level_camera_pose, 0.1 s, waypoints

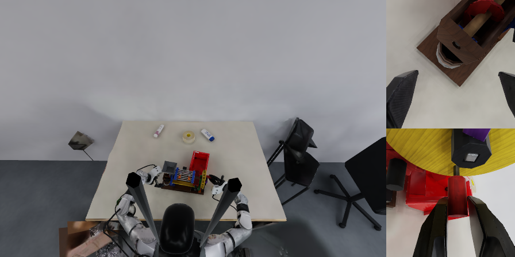R 118 944 413, -71 21 67, 18 -87 46, 16. L -199 981 408, 53 82 21, 53 -13 -84, 81. Camera 1061, 1 76 65, 100 -1 0
R530736353429521567518413546016 L450745352553582521553487416081

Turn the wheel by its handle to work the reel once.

R530736353429520567518413546000 L450745352554582521553486417083
